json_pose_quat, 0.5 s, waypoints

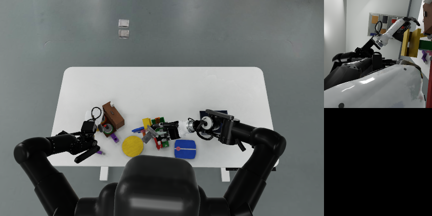R 356 10 224, 16 98 10, 12 8 -99, 15, tips -19 118 200, -20 161 220, -32 110 174, -53 115 167, -72 125 156. L 428 273 85, 0 -24 -97, 100 10 -2, 34, tips 30 111 190, 33 181 200, 39 126 149, 60 131 142, 82 135 135. Camera 15 -40 1221, 40 1 -92, -2 -100 -2
{"right": {"position": [0.356, 0.010, 0.224], "rotation": [0.735, -0.670, 0.018, -0.100], "gripper": 0.015, "thumb": [-0.019, 0.118, 0.200], "index": [-0.020, 0.161, 0.220], "middle": [-0.032, 0.110, 0.174], "ring": [-0.053, 0.115, 0.167], "little": [-0.072, 0.125, 0.156]}, "left": {"position": [0.428, 0.273, 0.085], "rotation": [0.081, 0.667, 0.736, -0.089], "gripper": 0.034, "thumb": [0.030, 0.111, 0.190], "index": [0.033, 0.181, 0.200], "middle": [0.039, 0.126, 0.149], "ring": [0.060, 0.131, 0.142], "little": [0.082, 0.135, 0.135]}}

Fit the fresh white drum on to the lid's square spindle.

{"right": {"position": [0.356, 0.011, 0.224], "rotation": [0.735, -0.671, 0.018, -0.100], "gripper": 0.000}, "left": {"position": [0.425, 0.268, 0.079], "rotation": [0.082, 0.666, 0.736, -0.088], "gripper": 0.031, "index": [0.032, 0.181, 0.200]}}
